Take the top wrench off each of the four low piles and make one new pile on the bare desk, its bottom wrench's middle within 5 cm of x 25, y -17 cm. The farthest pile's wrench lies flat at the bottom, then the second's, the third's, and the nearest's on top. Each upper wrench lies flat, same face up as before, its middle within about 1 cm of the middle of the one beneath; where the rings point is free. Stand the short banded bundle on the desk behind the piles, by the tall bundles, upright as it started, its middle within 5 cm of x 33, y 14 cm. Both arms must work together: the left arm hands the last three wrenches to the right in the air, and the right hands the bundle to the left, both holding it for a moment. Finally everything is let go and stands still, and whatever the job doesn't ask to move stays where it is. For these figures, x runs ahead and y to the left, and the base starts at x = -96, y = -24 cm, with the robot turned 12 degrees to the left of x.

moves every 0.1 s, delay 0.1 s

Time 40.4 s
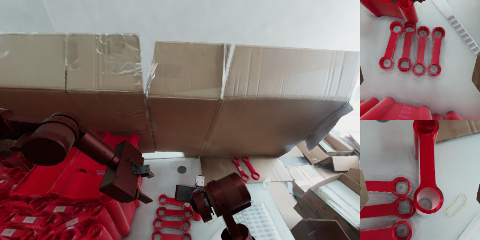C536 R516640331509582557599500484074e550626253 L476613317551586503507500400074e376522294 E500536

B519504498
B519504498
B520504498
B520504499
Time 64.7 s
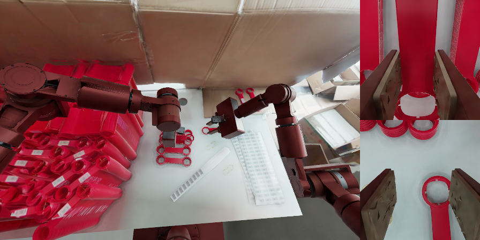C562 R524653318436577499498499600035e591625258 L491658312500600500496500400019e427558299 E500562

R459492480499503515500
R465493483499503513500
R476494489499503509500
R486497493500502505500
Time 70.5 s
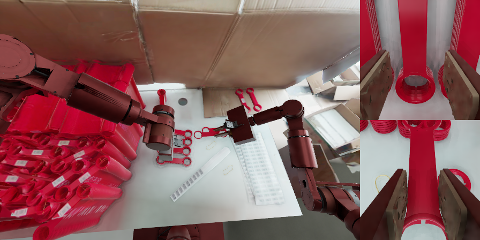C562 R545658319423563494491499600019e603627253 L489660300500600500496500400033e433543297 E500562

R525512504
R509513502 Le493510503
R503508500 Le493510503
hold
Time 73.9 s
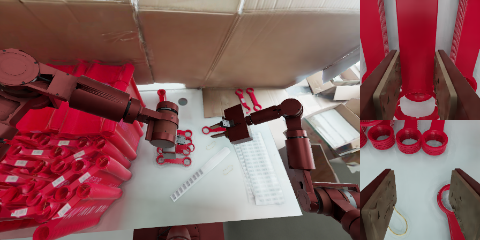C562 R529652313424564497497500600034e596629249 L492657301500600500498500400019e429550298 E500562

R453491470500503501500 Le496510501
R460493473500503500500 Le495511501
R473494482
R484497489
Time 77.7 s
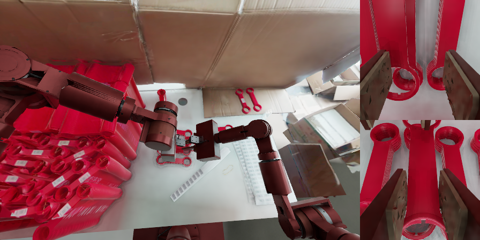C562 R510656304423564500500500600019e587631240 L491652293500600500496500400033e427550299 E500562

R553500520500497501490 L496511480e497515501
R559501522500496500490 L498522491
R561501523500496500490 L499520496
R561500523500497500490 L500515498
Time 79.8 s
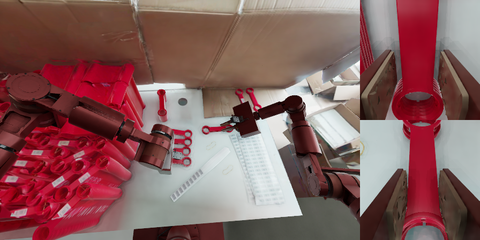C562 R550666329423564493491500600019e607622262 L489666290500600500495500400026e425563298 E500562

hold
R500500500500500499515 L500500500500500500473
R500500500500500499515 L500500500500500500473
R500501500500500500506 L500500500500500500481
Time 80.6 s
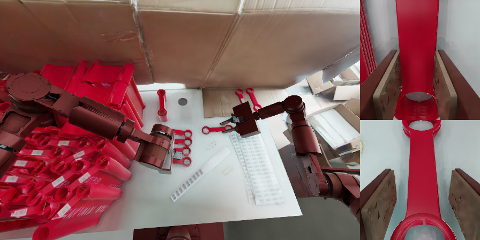C562 R550667328424564493491500600035e607622262 L489666290500600500495500400019e425563299 E500562

R503488500 L500489500
R503480499 L505483500
R503473497 L510478500
R492479488501501500500 L512484500
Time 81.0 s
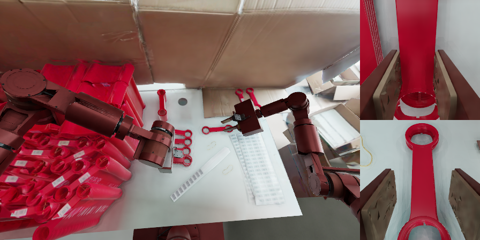C562 R551659328424564493491501600035e607623261 L490660290500600499495499400019e425561299 E500562

R481488480 L512492500
R470492470500502500500 L507497499e503507498
R462494463499504500500 Le498509499
R459494460500504500500
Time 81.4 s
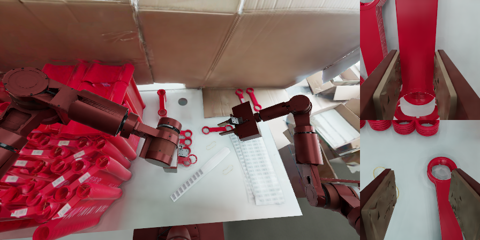C562 R537653314424564497497501600034e601628249 L494658290500600500495500400019e427560298 E500562

R459493460501503500500
R459494459500503500500
R459494459499503501500
R464494465500503501500
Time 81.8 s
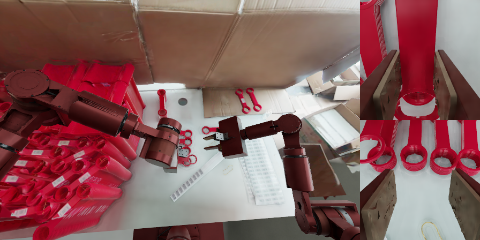C562 R520650297423564501502500600034e593633235 L494658290500600500495500400019e427561298 E500562

R470496470 Le498508499
R480497480500501500500 Le497509499
R488498489
R494499495
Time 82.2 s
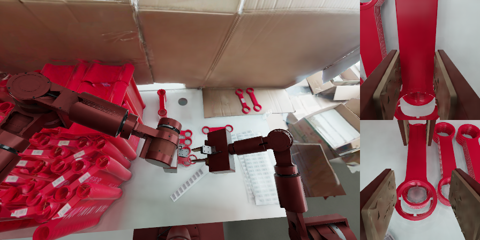C562 R513649290423564503504500600034e588634227 L494658289500600500495500400019e427562298 E500562

R498500498
hold
hold
hold
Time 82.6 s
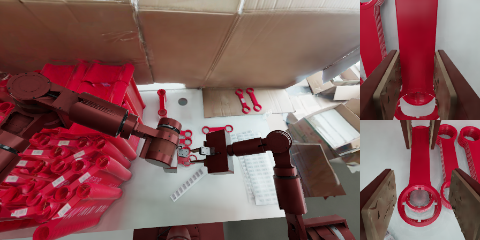C562 R512649289423564503503500600034e588634227 L494657290500600500495500400019e426563298 E500562

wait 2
R496504500
R492507500500501500500
R487512500
R482516500
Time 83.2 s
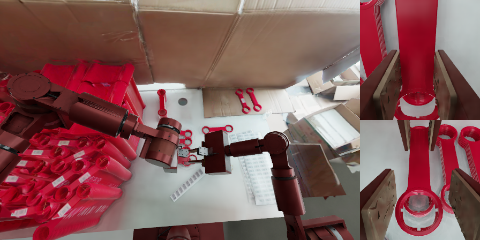C562 R509652290423564504505500600034e586634226 L494657290500600500495500400019e426563298 E500562

R485512499
R489508499
R495505500500501500465
R499501500500501500465
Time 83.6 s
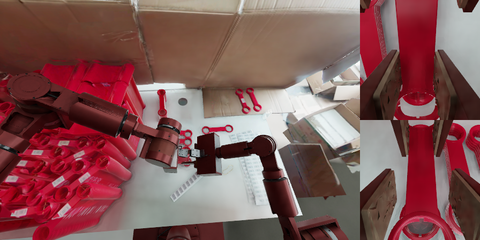C562 R504656289423564504505500600019e584634224 L494657290500600500495500400019e426563298 E500562

R500500500500500500481
R500500500500500500481
R500500500500500500481
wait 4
L500500500501500500514
L500500500501500500514
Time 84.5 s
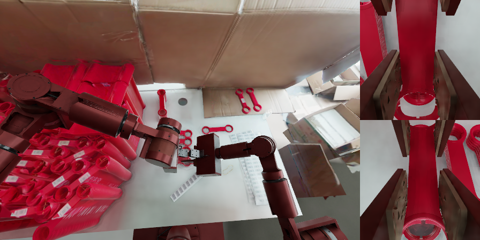C562 R504656289423564504505500600019e584634224 L494657290500600500495500400027e426563298 E500562

L500500501500500500505
hold
hold
hold
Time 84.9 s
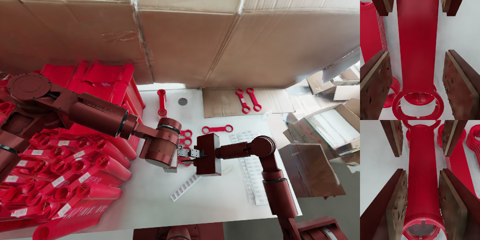C562 R504656289423564504505500600019e584634224 L494657290500600500495500400033e426561298 E500562

L500492500
L500485500
R504500503 L499470491
R509500506500499500490 L497458482
R521499513500498500490 L496460473
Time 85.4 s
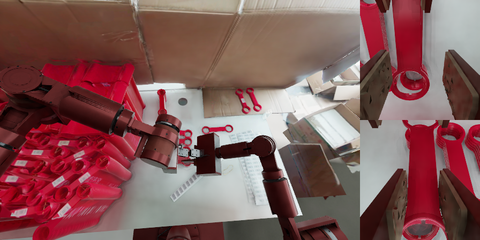C562 R507656291423564503504500600019e586634227 L493644284500600500495500400033e426556299 E500562

R531500520500497500490 L495465465
R540500526500497500490 L495476474
R547499530500497500490 L498486485
R550499532500496500490 L499494493
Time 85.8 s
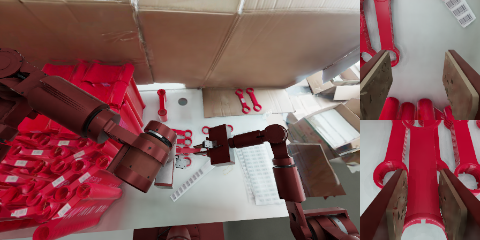C562 R524656303423564499499500600019e595632238 L491634275500600500495500400033e426550299 E500562

R550500532500496500490 L500499498
R549500531500497500490
R549499531500497500490 Le499507500
R539504525 Le499508500
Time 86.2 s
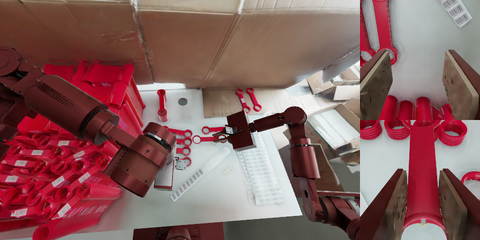C562 R543656314423564495493500600019e604629248 L491634274500600500495500400033e426550299 E500562

R530509520500498500490
R517512511
R507512505
R502506501
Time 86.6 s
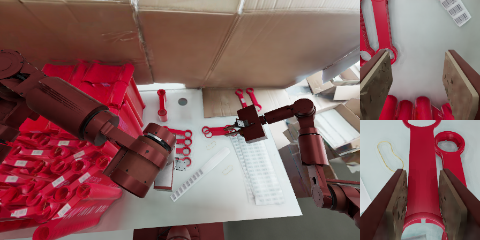C562 R551661320423563493491500600019e609626255 L491634274500600500495500400033e426551299 E500562

hold
hold
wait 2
R499501508
R498502515
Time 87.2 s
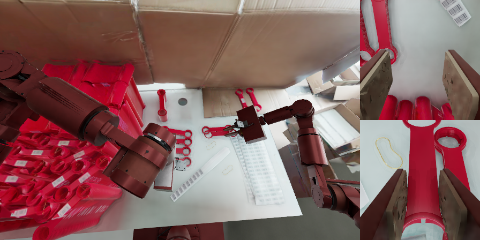C562 R551661321423563493491501600019e609625256 L491634274500600500495500400033e426551299 E500562

R498504519
R498507522501500499490
R499509513
R499510504
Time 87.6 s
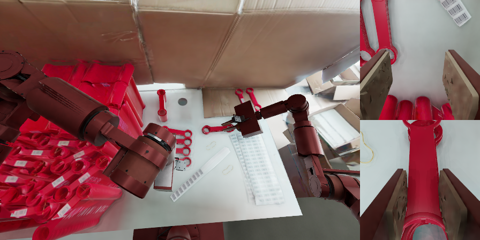C562 R550664329424564494491499600019e607623261 L491634274500600500495500400033e426551299 E500562

R500506501
R500501500
hold
hold
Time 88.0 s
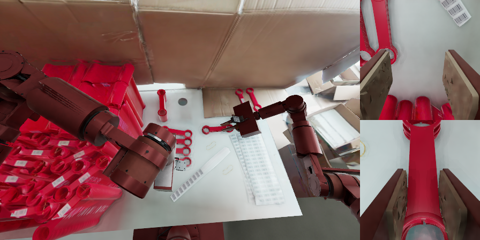C562 R550666328423564493491500600019e607622262 L491634274500600500495500400033e426551299 E500562

R500500500500501500515
R500500500500500500515
R500500500500500500506
hold
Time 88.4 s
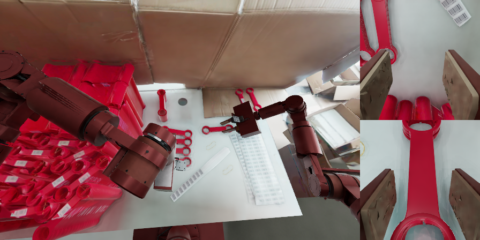C562 R550666329424564494492500600035e607622262 L491634274500600500495500400033e426551299 E500562

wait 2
R501493500
R503486500
R508472498
R512459496
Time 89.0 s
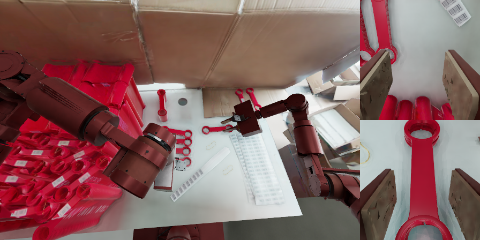C562 R552657328424564494492500600035e609622262 L491634274500600500495500400033e426551299 E500562

R517456491
R519459487
R514471490
R509483494
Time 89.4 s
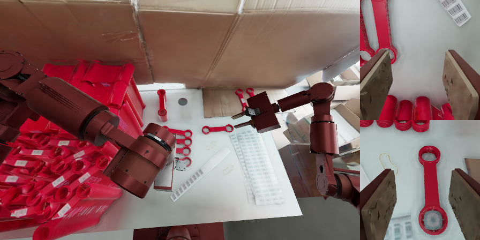C562 R558642324423564494492499600034e613621262 L491634274500600500495500400033e426551299 E500562

R504492497
hold
hold
hold
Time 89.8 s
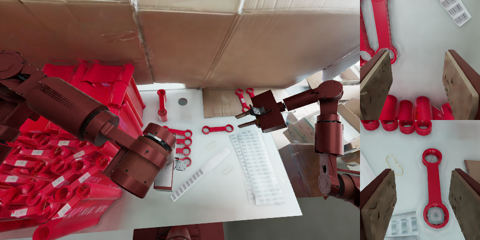C562 R559641323424564494492500600034e614621262 L491634274500600500495500400033e426551299 E500562

hold
hold
hold
hold
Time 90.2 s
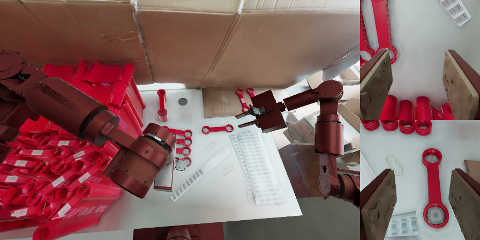C562 R559641323424564494492500600034e614621262 L491634274500600500495500400033e426551299 E500562

hold
hold
hold
hold
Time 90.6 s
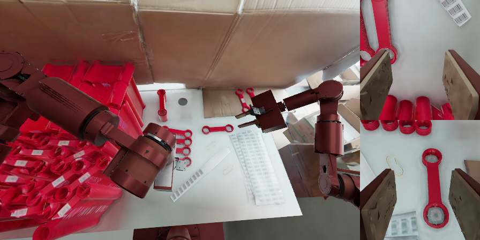C562 R559641323424564494492500600034e614621262 L491634274500600500495500400033e426551299 E500562

hold
hold
hold
hold
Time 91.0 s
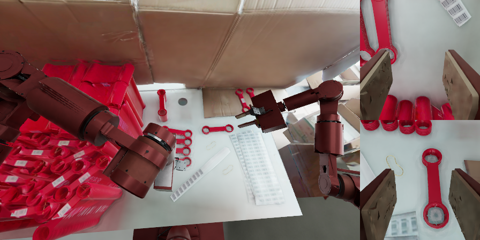C562 R559641323424564494492500600034e614621262 L491634274500600500495500400033e426551299 E500562

done
